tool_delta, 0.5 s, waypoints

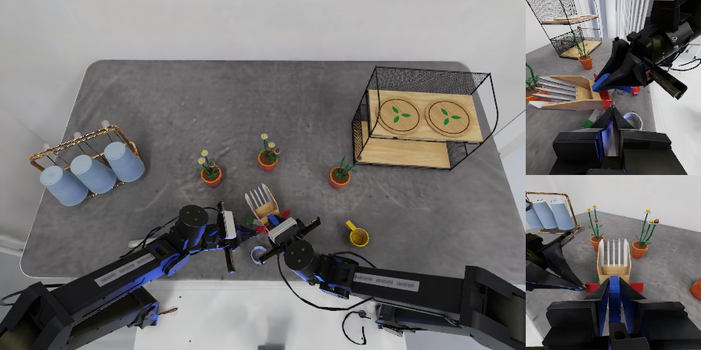R 22 778 222, -48 46 75, 84 0 54, 14. L -30 789 192, 86 46 20, 21 2 -98, 0. Camera 887, -1 91 41, 100 1 0

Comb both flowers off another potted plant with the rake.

R532504477499493500486 L476489454505505496552
